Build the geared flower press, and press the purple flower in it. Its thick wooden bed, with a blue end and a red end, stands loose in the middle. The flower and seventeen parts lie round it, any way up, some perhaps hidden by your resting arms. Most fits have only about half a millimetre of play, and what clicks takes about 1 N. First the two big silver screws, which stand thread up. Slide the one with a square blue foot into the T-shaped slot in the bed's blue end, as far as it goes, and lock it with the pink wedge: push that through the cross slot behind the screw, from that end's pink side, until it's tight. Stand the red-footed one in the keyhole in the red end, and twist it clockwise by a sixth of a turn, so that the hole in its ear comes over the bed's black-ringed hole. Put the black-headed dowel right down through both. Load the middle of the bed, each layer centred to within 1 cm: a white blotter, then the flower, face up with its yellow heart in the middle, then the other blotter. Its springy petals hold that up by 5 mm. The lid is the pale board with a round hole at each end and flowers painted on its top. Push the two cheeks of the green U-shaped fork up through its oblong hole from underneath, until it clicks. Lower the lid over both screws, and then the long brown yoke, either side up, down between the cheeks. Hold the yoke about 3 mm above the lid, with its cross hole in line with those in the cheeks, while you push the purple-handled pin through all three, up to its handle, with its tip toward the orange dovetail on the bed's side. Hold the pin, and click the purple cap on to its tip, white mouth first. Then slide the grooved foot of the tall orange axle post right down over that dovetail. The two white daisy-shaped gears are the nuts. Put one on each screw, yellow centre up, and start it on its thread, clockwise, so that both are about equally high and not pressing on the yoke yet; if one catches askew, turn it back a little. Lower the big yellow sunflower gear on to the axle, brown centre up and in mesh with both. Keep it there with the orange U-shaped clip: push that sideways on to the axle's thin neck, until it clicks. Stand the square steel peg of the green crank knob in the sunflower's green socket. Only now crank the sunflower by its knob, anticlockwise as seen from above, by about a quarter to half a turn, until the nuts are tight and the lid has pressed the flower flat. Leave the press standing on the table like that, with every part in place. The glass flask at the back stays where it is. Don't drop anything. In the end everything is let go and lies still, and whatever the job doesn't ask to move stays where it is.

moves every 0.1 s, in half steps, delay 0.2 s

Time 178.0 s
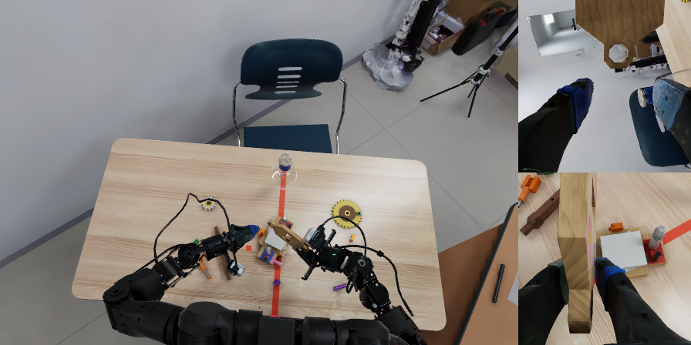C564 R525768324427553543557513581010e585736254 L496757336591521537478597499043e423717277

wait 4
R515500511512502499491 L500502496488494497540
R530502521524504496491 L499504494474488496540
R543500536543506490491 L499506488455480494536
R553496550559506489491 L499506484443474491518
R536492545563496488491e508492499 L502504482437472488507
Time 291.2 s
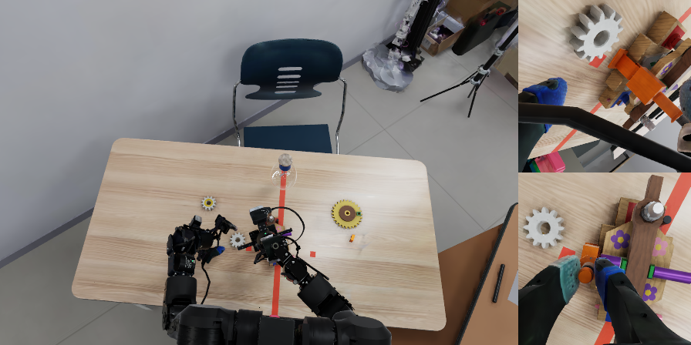C564 R500787339479584550594504532009e547746277 L480793337562572531543436563079e451746274

R500510498e511498507
R500506498e511496507
R500506496
R500506496
R500506496
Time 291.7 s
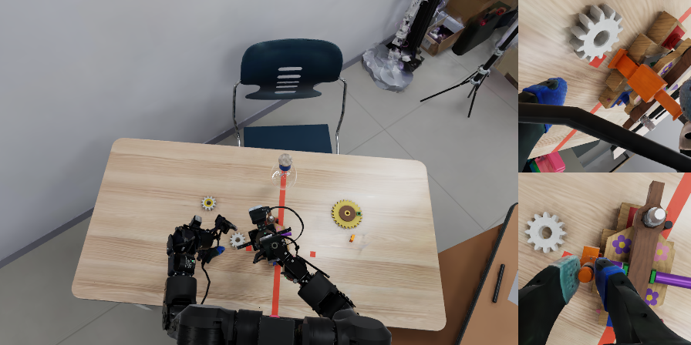C564 R499787339479584550594505533009e548746278 L480793337562572531543436563079e451746274

R500506496
R500506496
R500506496
R500500500498498500492
R498494504
R500494498
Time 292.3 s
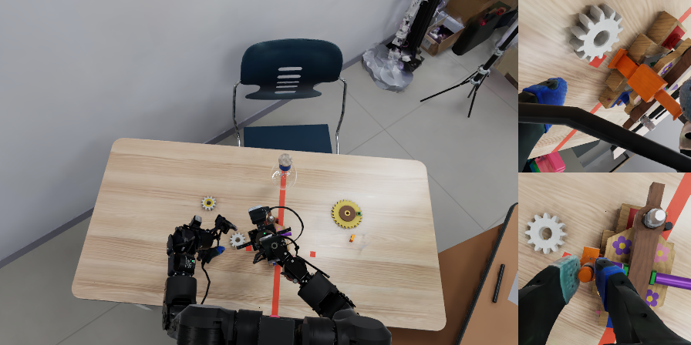C564 R499787340478583551594505533009e548746278 L480793337562572531543436563079e451746274

R501496492
R501496494
R502494500e508498505
R500496500e507496507
hold
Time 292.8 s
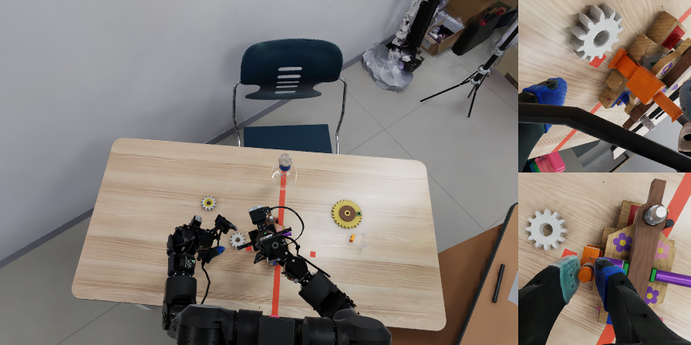C564 R499787338478584549594505533009e549745279 L480793337562572531543436563079e451746274

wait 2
R498502498
R496506496
R496508498
R498510500
R500506500
hold
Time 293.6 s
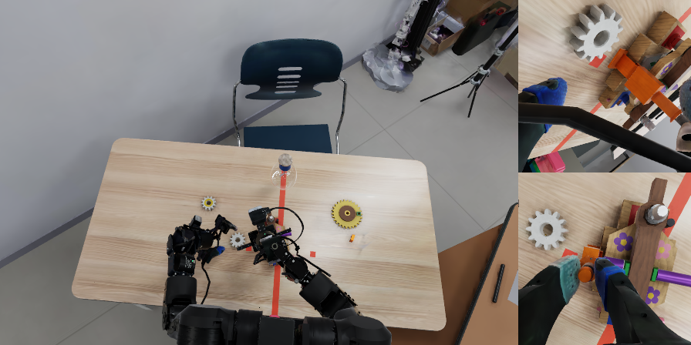C564 R499787339478584550594505533009e549745279 L480793337562572531543436563079e451746274

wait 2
R500508500
R500514500
R502514498
R502512498498500502492
R500514498
